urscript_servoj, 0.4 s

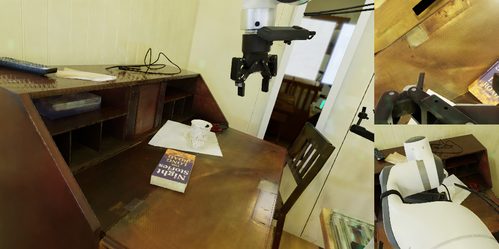R joints -1 -16 -7 -125 -9 100 32, 419 -100 296, -20 -9 -98, 59 79 -19, 87. Camera 349 596 410, 31 -89 -34, -90 -39 19
servoj([-0.0246, -0.2822, -0.1277, -2.1760, -0.1562, 1.7467, 0.5593])
rq_move(1)

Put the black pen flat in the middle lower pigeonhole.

servoj([-0.0257, -0.1215, -0.2048, -2.0778, -0.0548, 1.8290, 1.0591])
